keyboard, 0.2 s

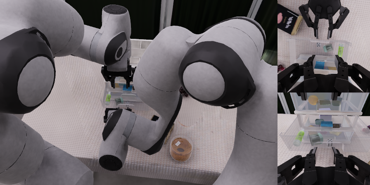R -62 823 566, 5 47 88, 100 0 -6, 32. L -69 716 619, -1 100 0, -100 -1 -1, 44. Camera 910, 0 78 63, 100 0 0

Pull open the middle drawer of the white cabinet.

R> d3 L> d3 f5 e2
